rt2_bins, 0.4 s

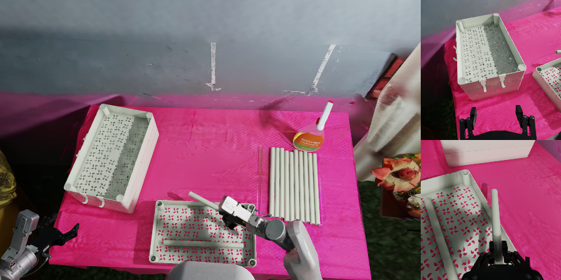R 346 -28 97, 40 63 -66, 89 -44 12, 14. L 251 449 226, 76 -25 -59, -33 -94 -3, 70. Camera 62 1 1177, 46 3 -89, 5 -100 0

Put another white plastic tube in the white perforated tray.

0 100 156 127 140 138 183 255 128 128 128 128 128 128 0
